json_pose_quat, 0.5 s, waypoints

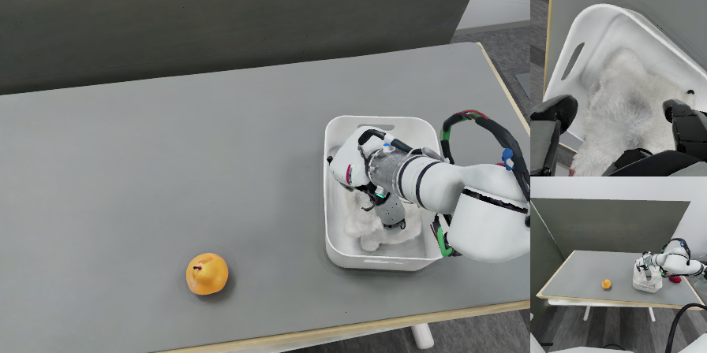R 338 -53 112, -23 -32 -92, 96 8 -27, 86, tips 27 16 152, 26 132 163, 0 67 89, -19 65 80, -38 66 76. Camera 136 247 765, 44 -22 -87, -45 -89 0
{"arm": {"position": [0.338, -0.053, 0.112], "rotation": [0.018, 0.648, 0.735, -0.200], "gripper": 0.086, "thumb": [0.027, 0.016, 0.152], "index": [0.026, 0.132, 0.163], "middle": [0.000, 0.067, 0.089], "ring": [-0.019, 0.065, 0.080], "little": [-0.038, 0.066, 0.076]}}

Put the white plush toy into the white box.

{"arm": {"position": [0.342, -0.045, 0.158], "rotation": [0.017, 0.647, 0.736, -0.200], "gripper": 0.093, "thumb": [0.027, 0.015, 0.152]}}
